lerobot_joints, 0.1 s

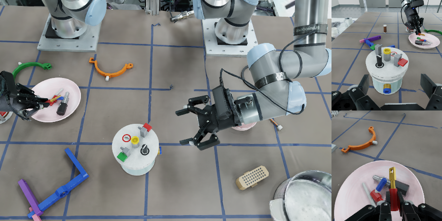R joints 60 -68 107 -89 -71 -152, 431 -366 72, -38 60 -70, 89 43 -11, 15. L joints -81 -111 -111 -55 26 98, 580 85 192, 9 -89 -44, -99 -10 1, 88. Camera 876 14 801, -50 5 -86, 1 100 5
{"right_j1.pos": 59.9, "right_j2.pos": -67.7, "right_j3.pos": 107.1, "right_j4.pos": -88.7, "right_j5.pos": -70.8, "right_j6.pos": -151.7, "right_grip.pos": 17, "left_j1.pos": -81.5, "left_j2.pos": -111.4, "left_j3.pos": -110.6, "left_j4.pos": -55.3, "left_j5.pos": 26.3, "left_j6.pos": 97.7, "left_grip.pos": 100}

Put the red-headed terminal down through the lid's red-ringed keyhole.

{"right_j1.pos": 62.7, "right_j2.pos": -69.5, "right_j3.pos": 105.2, "right_j4.pos": -86.4, "right_j5.pos": -65.7, "right_j6.pos": -169.6, "right_grip.pos": 0, "left_j1.pos": -81.5, "left_j2.pos": -111.4, "left_j3.pos": -110.6, "left_j4.pos": -55.3, "left_j5.pos": 26.3, "left_j6.pos": 97.7, "left_grip.pos": 100}
